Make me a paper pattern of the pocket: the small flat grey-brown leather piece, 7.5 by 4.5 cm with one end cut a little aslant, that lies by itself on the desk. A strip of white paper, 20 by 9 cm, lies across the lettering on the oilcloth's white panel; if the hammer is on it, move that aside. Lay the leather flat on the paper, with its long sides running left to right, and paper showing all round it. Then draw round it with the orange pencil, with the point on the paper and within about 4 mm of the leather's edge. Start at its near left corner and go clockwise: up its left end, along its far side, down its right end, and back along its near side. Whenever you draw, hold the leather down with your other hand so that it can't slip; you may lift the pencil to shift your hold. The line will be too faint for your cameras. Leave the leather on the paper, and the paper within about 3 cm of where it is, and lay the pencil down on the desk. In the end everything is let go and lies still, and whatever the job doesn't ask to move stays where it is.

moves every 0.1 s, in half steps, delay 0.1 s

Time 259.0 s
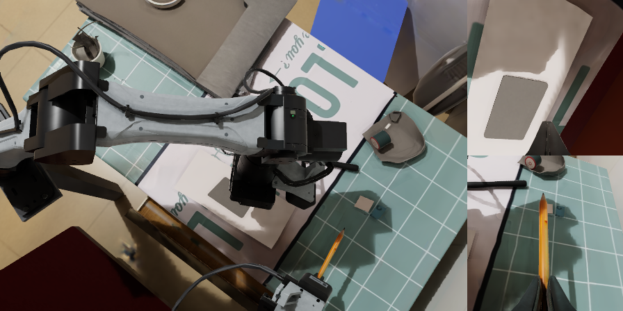C581 R532683233553553566584471455006 L503694264484589458490456411000

R445510467451476464495
R449506471454476464495
R454502475455476463495
R455494483457476461495
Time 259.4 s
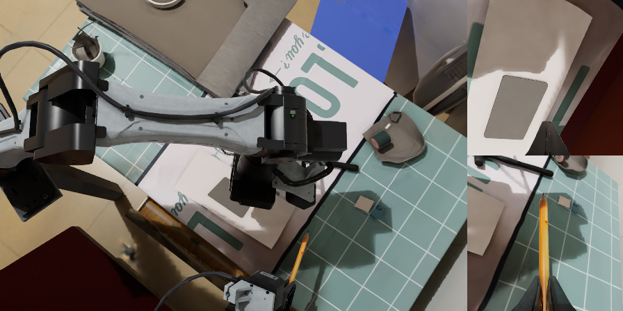C581 R521682231552556564583451475006 L503694264484589458490456411000

R456492487458476460495
R459492490459476459495
R461496491459478459495
R462502492457478458495
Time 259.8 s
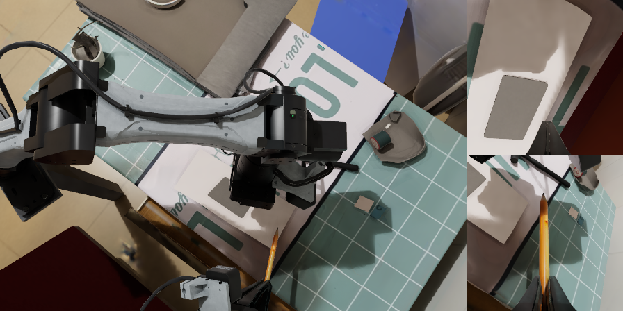C581 R512680231552557563576435497006 L503694264484589458490456411000

R463504497457478458495
R465502498459476459495
R467504501459476459495 L501510499492496500500
R466504502461474457495 L503518497484494501500
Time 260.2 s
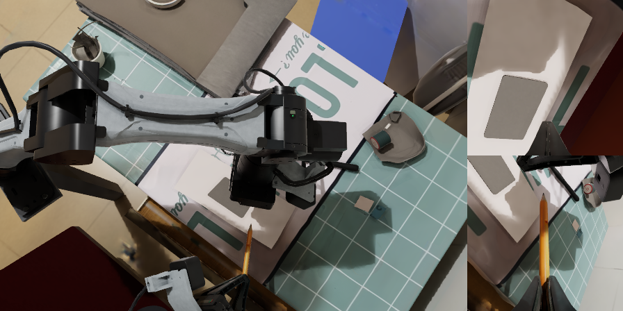C581 R504679234553559561563424518006 L503694264484589458490456411000

R466506508461474457495 L506526494482492501500
R465508509460474456495 L511530497483492500500
R467506512460474456495 L510536499486494500500
R466506514460474456495 L507540499492496500500
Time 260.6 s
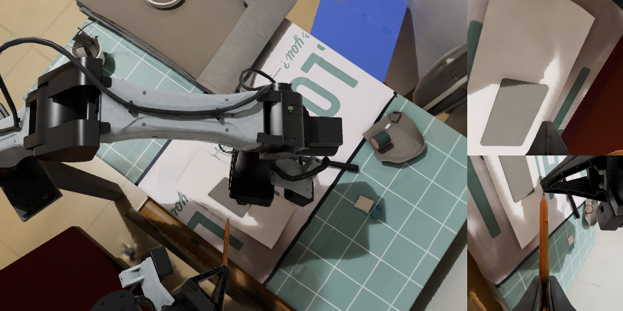C581 R496679237554559560545420538006 L503696264485587453492452413000

R467506512461472457495 L506542500494498503500
R466508511460472456495 L506542500
R469510511461472457495 L506540503499498504500
R470512512461474457495 L501546504
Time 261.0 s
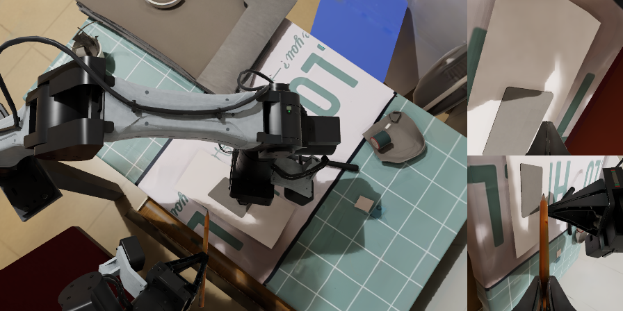C581 R488679242555559559526421555006 L504698264487587452492451413000

R481520518469482466495 L497548506501500507500
R491526520478488474495 L496550507501500510500
R501524513483494480495 L497548508503500509500
R510518513485496484495 L496552510504500510500
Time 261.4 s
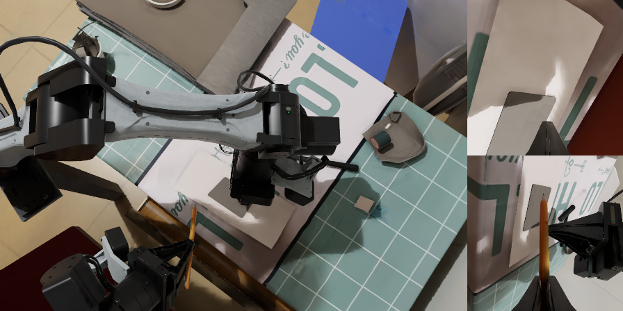C581 R484682246556559557511426566006 L504699264487587452492451413000

R514510517486498489495 L497554511504500510500
R513506513487498490495 L496552510504500510500
R515510507486500491495 L498554510504500510500
R513514504485500493495 L503554511504500510500
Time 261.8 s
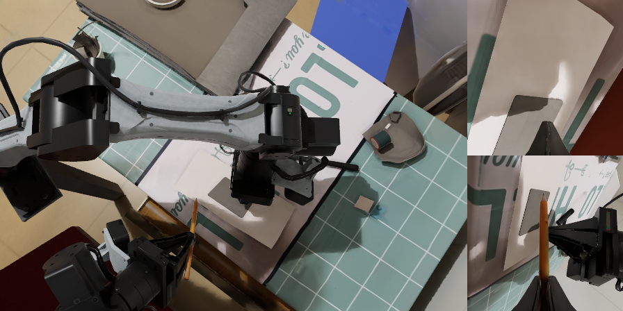C581 R484682249557559556509427568006 L504701264486587453492452413000

R510516502485498493495 L503552511504500510500
R511518497482498493495 L503546509504500507500
R510520496482498493495 L503536509503500506500
R510520496483498494495 L504532507
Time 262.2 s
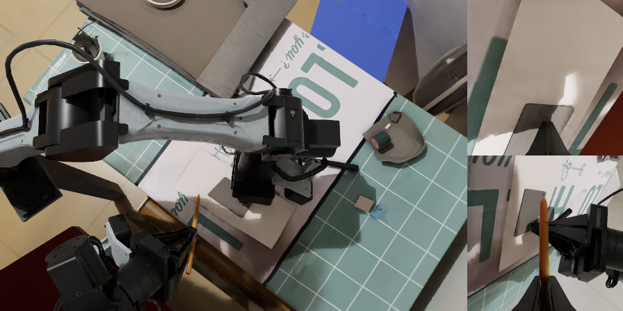C581 R485682251558559556509427568006 L504704265484588454493453412000

R507520493483498494495 L503532506
R507520490483498494495 L503532506
R507520490483498494495 L503528506
R509520492484498496495 L501522504
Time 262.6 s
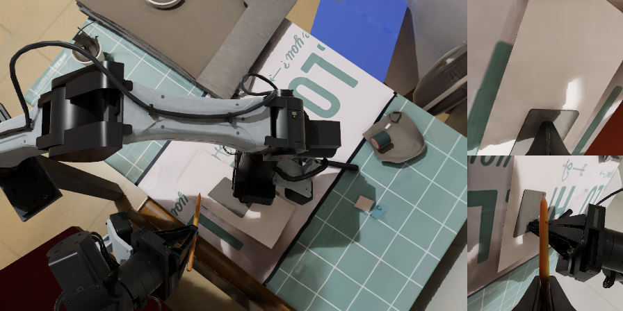C581 R485682252558560555509428569006 L504705265484588455493453412000

R509520492484498496495 L501522504
R507516493487498496495 L501520504
R504512493490498496495 L501520504
R504512496490498496495 L499518504
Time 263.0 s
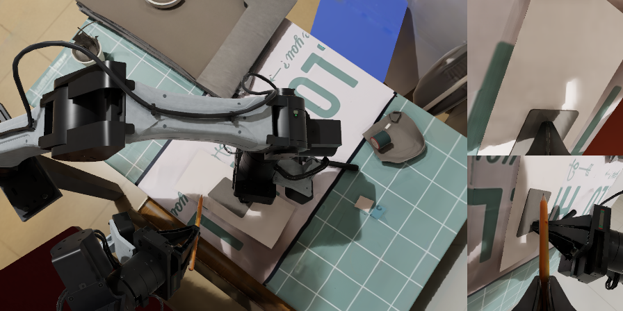C581 R486683252558561553508430571006 L504705265483587453494452413000

R504512496490500496495 L499518504
R504512496490500496495 L499518504
R504510496492500497495 L499518504
R504506496493500499495 L499518504
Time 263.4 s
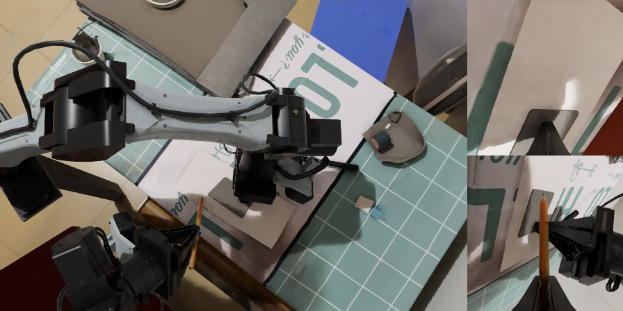C581 R486684252559562552507432573006 L504705265483587453494452413000

R504502499 L499518504
L499518504
R501502501 L499518504
L499518504
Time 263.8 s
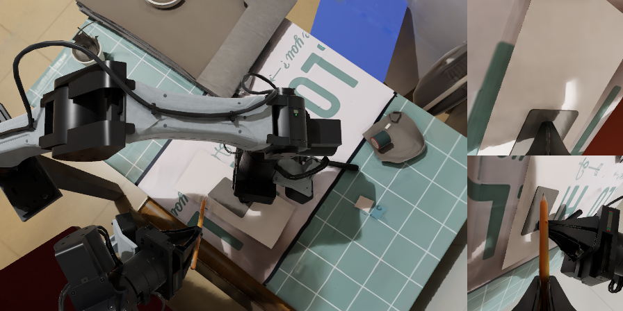C581 R486685251559563550507434575006 L504705265483587453494452413000

L499518504
L499518504
L499518504
L499518504
L499518504
L499518504
L499518504
L499518504
L499518504
L499518504
L499518504
L499518504
R500504506499500501495 L497522506
R500508508497500500495 L497524508
R500512511494500500495 L497524508
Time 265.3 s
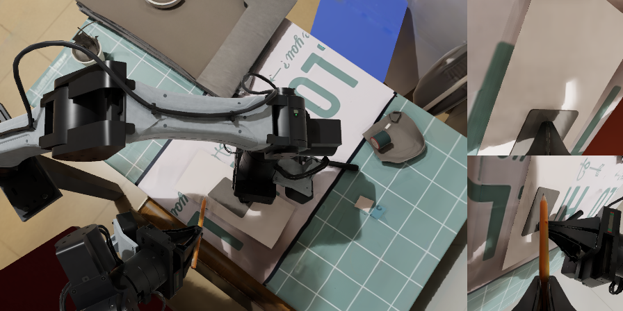C581 R487685252559563550507434575006 L504705265483587453494452413000

R501516510 L497524508
R501514510494502500495 L497524508
R503514509 L497524508506500503500
R504512507494502500495 L497524508506500503500
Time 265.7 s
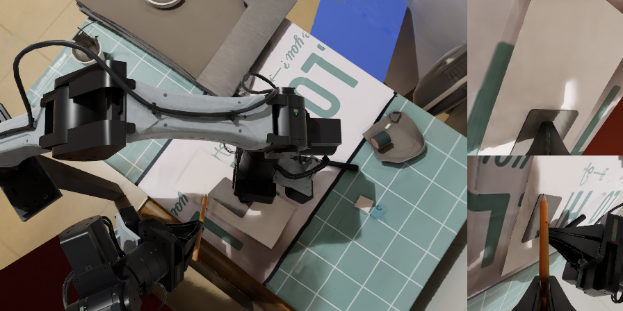C581 R487687254560564548507436576006 L504705265483586453494451413000

R507512499494502500495 L497524508506500503500
R508510500494502500495 L497524508506500503500
R510508502493500499495 L497524508506500503500
R511508503493500499495 L497524508506500503500
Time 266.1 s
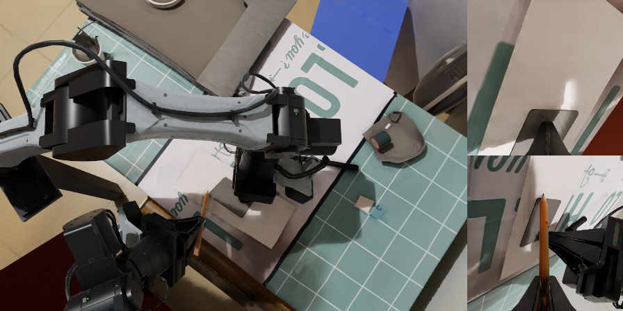C581 R488688255560565547509436577006 L504705265483586453494451413000

R513508502493500499495 L497524508506500503500
R511506503493502499495 L497524508506500503500
R511506503493502499495 L497524508506500503500
R510506504493500499495 L497524508506500503500
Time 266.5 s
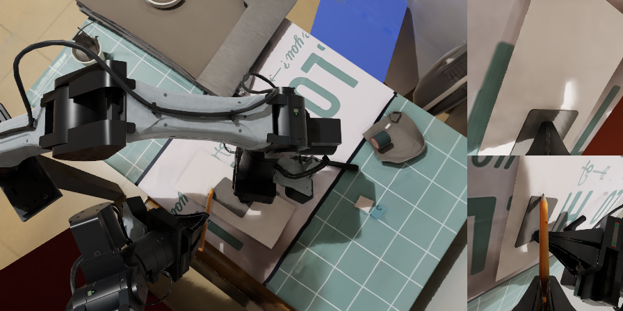C581 R489688257561565546510437577006 L504705265483586452494451413000

R511506503492500497495 L497524508506500503500
R511506503492500497495 L497524508506500503500
R511506506493500499495 L497524508506500503500
R511506503493500499495 L497524508506500503500
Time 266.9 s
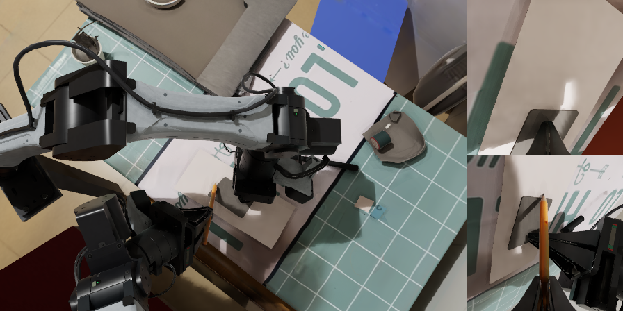C581 R491688259561565545510437577006 L504705265483586452494451413000

R510506504493500499495 L497524508506502503500
R510508504494500497495 L497524508507502501500
R510506504494500497495 L497524508507500501500
R511506503493502499495 L497524508507500501500
